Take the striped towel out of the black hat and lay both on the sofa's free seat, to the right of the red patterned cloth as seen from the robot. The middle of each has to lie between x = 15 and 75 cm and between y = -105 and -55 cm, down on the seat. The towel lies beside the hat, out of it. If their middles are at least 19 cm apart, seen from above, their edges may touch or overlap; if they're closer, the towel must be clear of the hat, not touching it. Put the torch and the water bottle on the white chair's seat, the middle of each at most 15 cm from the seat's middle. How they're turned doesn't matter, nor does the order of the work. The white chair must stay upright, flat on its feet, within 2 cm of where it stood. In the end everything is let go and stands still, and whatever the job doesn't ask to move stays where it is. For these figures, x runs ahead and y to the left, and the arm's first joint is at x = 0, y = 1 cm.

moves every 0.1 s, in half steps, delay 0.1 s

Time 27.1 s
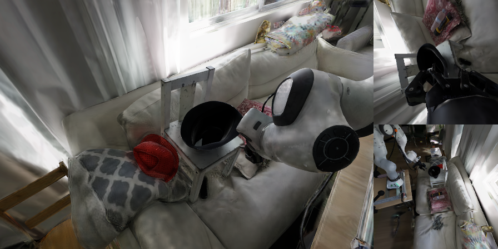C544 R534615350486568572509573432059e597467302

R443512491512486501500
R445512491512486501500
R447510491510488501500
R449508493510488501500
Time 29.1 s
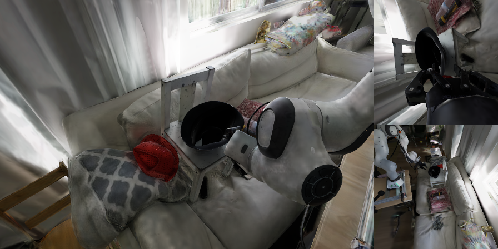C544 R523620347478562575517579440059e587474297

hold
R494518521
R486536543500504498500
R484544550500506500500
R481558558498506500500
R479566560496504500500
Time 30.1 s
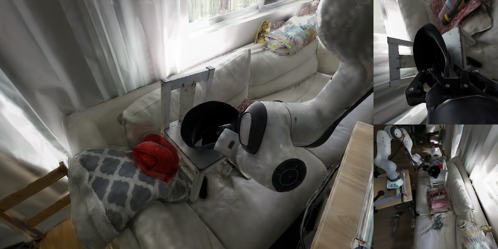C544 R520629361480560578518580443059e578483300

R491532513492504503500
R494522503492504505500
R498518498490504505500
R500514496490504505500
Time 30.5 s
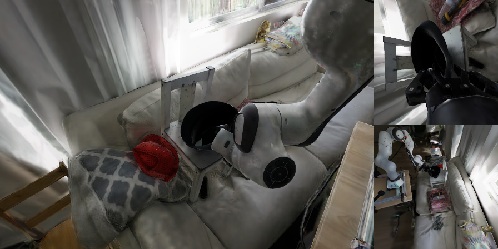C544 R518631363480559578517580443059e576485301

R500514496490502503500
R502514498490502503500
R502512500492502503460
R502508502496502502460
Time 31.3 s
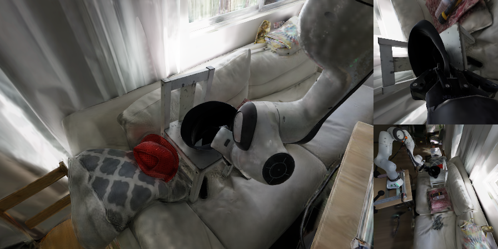C544 R519633363480562576516578440021e575486302

R500500498500500500479
R500498498500500500488
R500498498500500500488
R500498498500500500488
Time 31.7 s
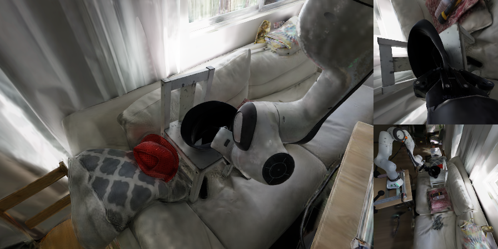C544 R519633363480562576516578440011e576485302

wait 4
R504480496
R505462493
R509432489
R517404486
R527388483
R533380483
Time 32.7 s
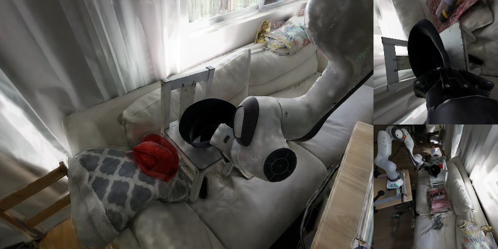C544 R517626362479562575514578439011e580481303

R535406487
R533436493503500494490
R532462497505500493490
R528478501505502493490
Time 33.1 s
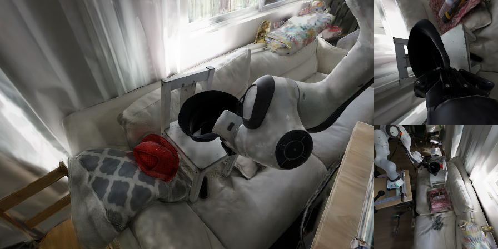C544 R518616360478563574514577438011e588474303

R524484504505502493490
R520484504505502493490
R514482503506500495490
R510484501
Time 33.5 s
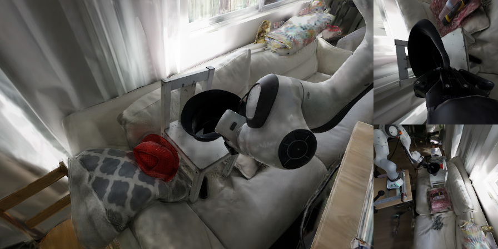C544 R521616360480563575515578439011e589473303

R506488501
R502494502
hold
hold
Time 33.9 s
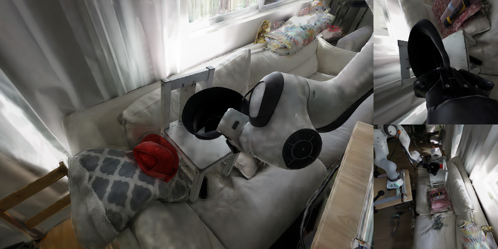C544 R522614360480562576516578440011e590472302

R498504500
R498504500
R498504500
R498504500
R498504500
R498504500
R498504500
R498504500
R523498514500506500490
R551492529500512500490
R570488538500514500490
R584484544498518500490
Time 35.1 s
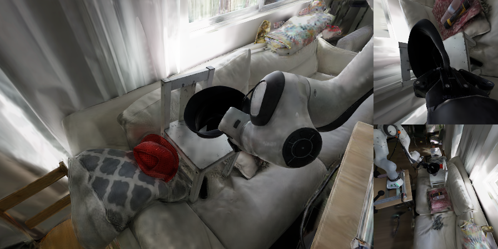C544 R526614363483562577515579440011e591471303

R591480546498518502490
R593476546496520504490
R593478548496520504490
R593482548498520504490
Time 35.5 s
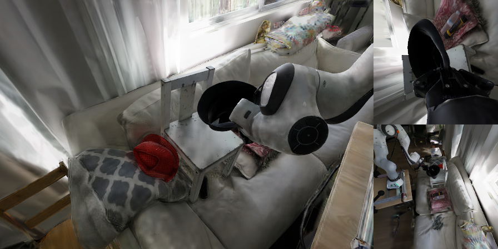C544 R538613371491562578511578439011e595469305

R591486548498518504490
R589492548499518506490
R587498548499518506490
R583500551499516506490
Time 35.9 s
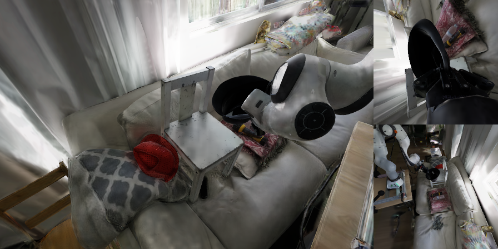C544 R552613378500562578506578438011e598467309

R581506551499516506490
R581508551499516506490
R579512549499516506490
R579518549499516506490
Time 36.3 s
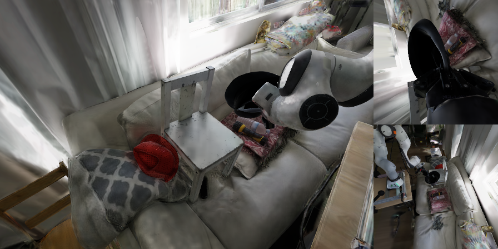C544 R565614386507561579501579438011e599467312

R577522549497518506490
R577526551497518506490
R577530551497518506490
R577534553496516504490
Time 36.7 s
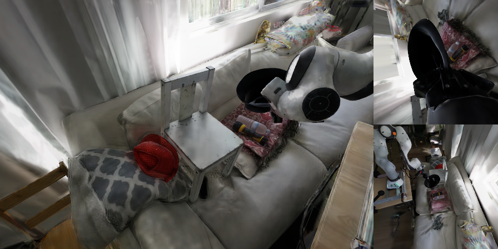C544 R577615394515561578495579439011e599468316

R577534551494516505490e488520545
R575536553494516505490e486522547
R574534558495516507490
R570534558497516506490
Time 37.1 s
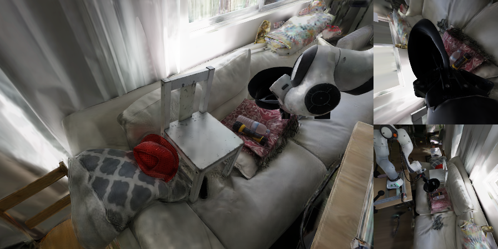C544 R590618401522561576491579440011e598470321

R570536558497518506490
R571540556497518506490
R571540556497516506490
R574542558496516504490
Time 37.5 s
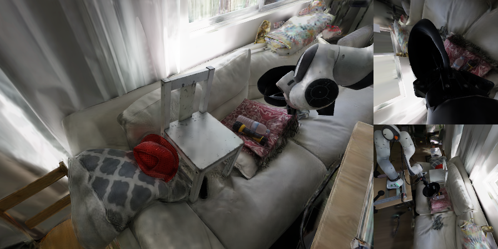C544 R602621409529560574486579441011e597473327

R576544557494518505490
R575544555494518505490
R575546555497516506490
R577548553497516506490
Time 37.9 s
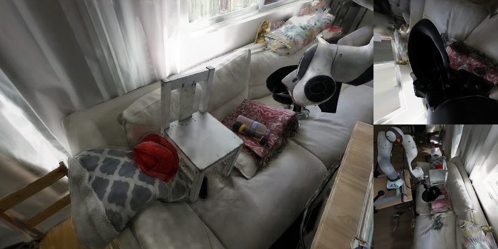C544 R614625416536560571481579442011e595478334

R579548551497516506490
R581550551496518504490e500550570
R581550551496518504490e505552572
R579552549495518507490
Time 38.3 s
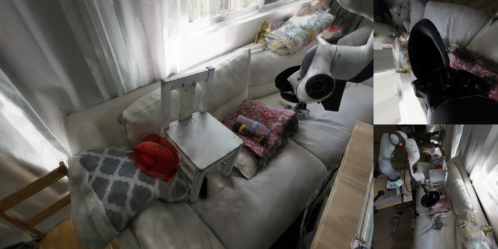C544 R627629423543559568477580445011e594483341

R576556545495518507490
R576558545497516506490
R574560543497516506490
R574564541497516506490
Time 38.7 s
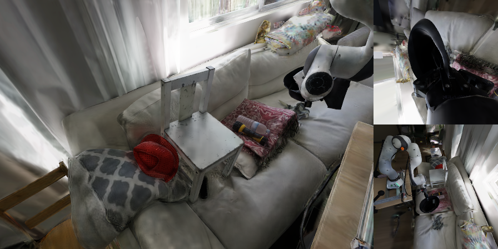C544 R640634430550559564473580447011e596489350

R576566541497516506490
R576566539497518508490
R578566539497518508490e534564569
R580568537497518508490
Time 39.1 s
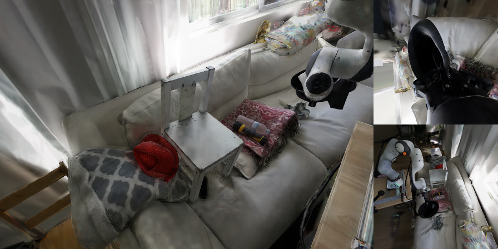C544 R652639435555559560469580449011e598497357

R580568535497520508490
R579568533497520506490
R579570533497520506490
R577572533497518506490
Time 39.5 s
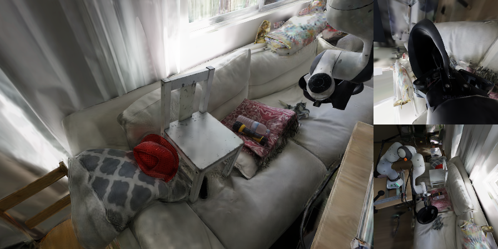C544 R665645440560558554464581453011e603505365

R577572533494518505490
R580572535494518505490
R582570535494516505490e563572550
R582572535494516505490e567572548
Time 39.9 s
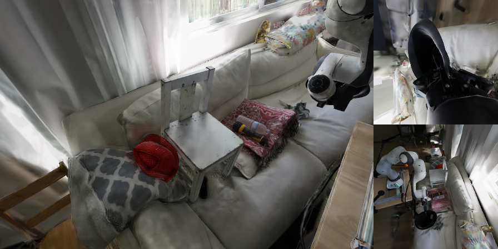C544 R677652445566558549460581457011e608514371

R579576533493516507490
R577578531493516507490
R571586532495516507490
R565594530495514507490
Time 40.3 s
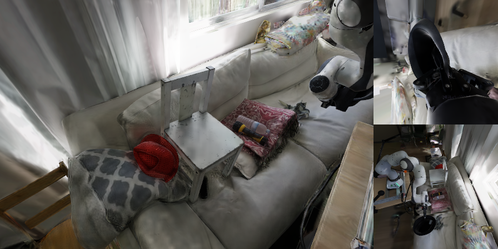C544 R690659449570557542457581461011e616523376

R559602529495514507490
R549612526497508506490
R542616524497504506490
R538620523497500506490
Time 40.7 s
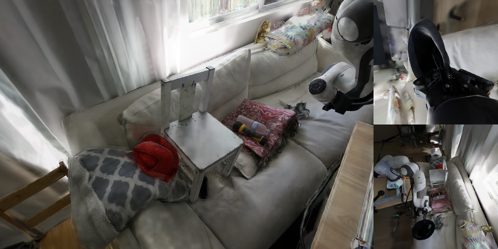C544 R698670452573558536454581463011e624534380

R530622519499498506490
R524618518499498506490
R517608514499498506490
R511596513
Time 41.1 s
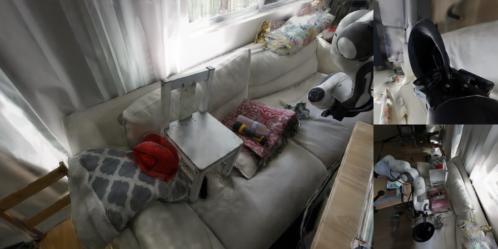C544 R702683453572559536453580462011e630546380

R507572511
R507560509e550548493
R507552509e550540493
R509548507
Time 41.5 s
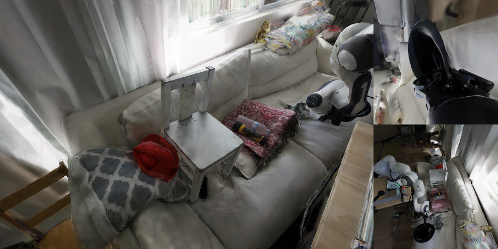C544 R703691454572559536453580463011e634554379

R509542505
R508540503
R506538503
R504540502e539530492
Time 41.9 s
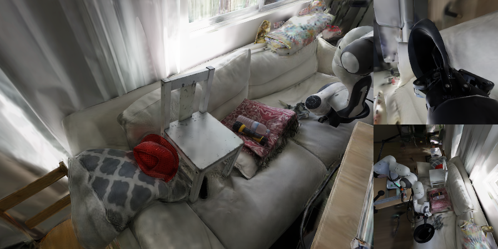C544 R704694455572560536452580463011e638557379

R504540502e543530490
R504534500
R506526501
R506520501
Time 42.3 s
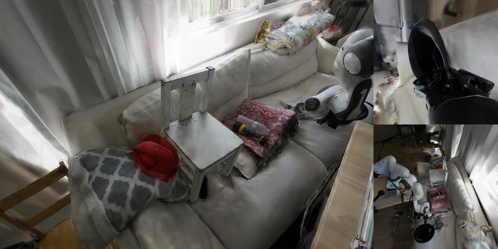C544 R704697455572560535452580463011e640559378

R502518502
R500518500500496502540
R500520498500496502540
R502518496500498502540
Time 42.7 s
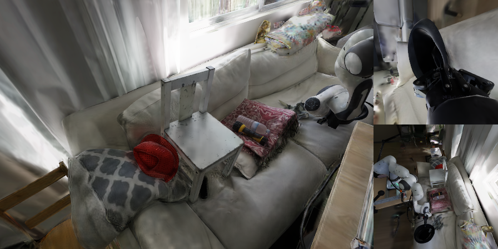C544 R704698456571560536453580462019e642559378

R504514496500500502536
R502508498500500502527
R498504500500500500519
R496500502500500500510
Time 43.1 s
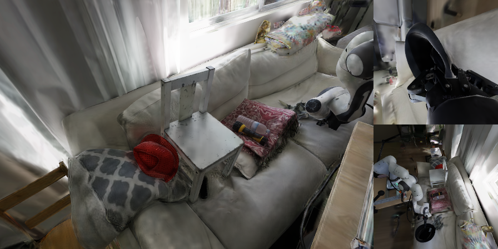C544 R705699455571560536452579462053e643561378

R496500500
hold
hold
hold
